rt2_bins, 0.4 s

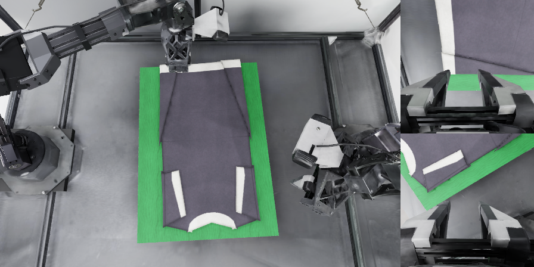R -70 -213 234, 15 33 -93, 88 -48 -3, 42. L 237 49 171, -1 4 -100, -100 -7 1, 41. Camera -156 -7 799, 29 0 -96, 0 -100 0

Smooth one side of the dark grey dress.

0 129 129 128 149 120 155 103 148 113 104 128 128 122 102
